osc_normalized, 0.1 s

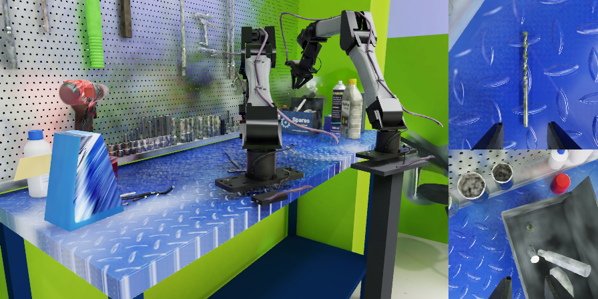R 518 -367 206, 52 -2 -86, 1 -100 3, 20. L 464 -92 52, 31 -18 -94, -54 -84 -2, 27. Camera -555 672 241, 83 -52 -21, -53 -85 -1

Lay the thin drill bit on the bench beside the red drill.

[0.000, 0.000, 0.000, 0.000, 0.000, 0.000, 0.59, 0.000, 0.001, 0.002, 0.000, 0.000, 0.000, 0.39]
